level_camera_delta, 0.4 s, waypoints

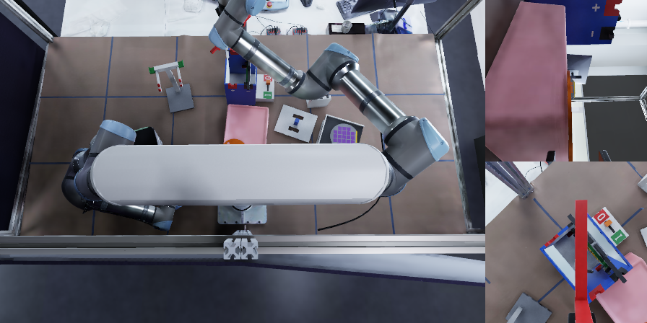R -59 1072 788, 0 100 -1, 74 -1 -67, 14. L -122 1497 304, 78 0 62, 1 -100 -1, 43. Camera 1607, -1 98 21, 100 1 0

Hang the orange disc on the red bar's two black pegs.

R500500500500500500486 L511505491498503499501
